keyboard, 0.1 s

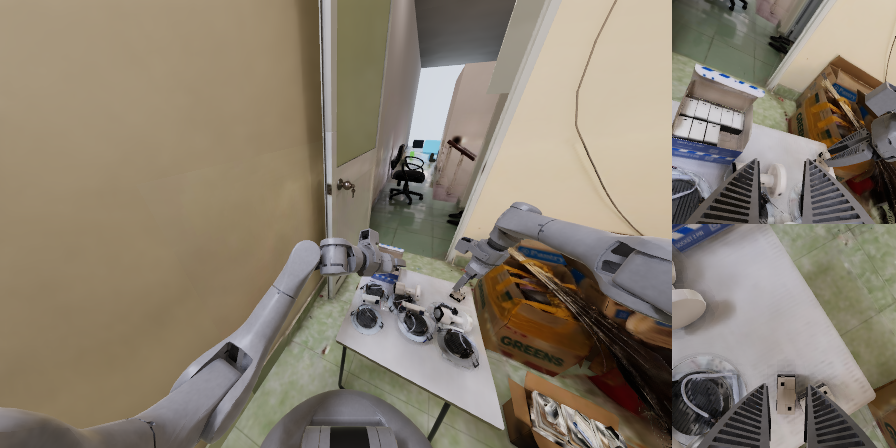R 503 612 538, -10 98 15, 84 0 55, 35. L 220 474 515, 67 54 50, 74 -52 -44, 41. Base. Camera 686, 0 50 86, 100 1 0

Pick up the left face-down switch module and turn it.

R> f1 w1 z2 L> d1 s1
